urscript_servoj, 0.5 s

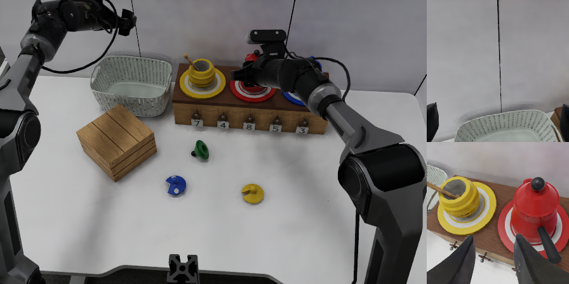R joints 23 110 -92 9 25 -2, 507 -81 233, 68 38 -62, 36 -92 -16, 32. L joints 1 117 -114 -13 36 20, 597 249 298, 81 -17 -56, -24 -97 -5, 99. Camera -205 -59 891, 61 5 -79, 9 -100 0
servoj([0.4075, 1.9204, -1.5984, 0.1629, 0.4331, -0.0389]) # right
rq_move(174) # right
servoj([0.0157, 2.0387, -1.9966, -0.2341, 0.6201, 0.3469]) # left
rq_move(2) # left

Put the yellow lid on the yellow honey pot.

servoj([0.7603, 1.7890, -0.8029, 0.5330, -0.4920, -0.0655]) # right
rq_move(155) # right
rq_move(1) # left
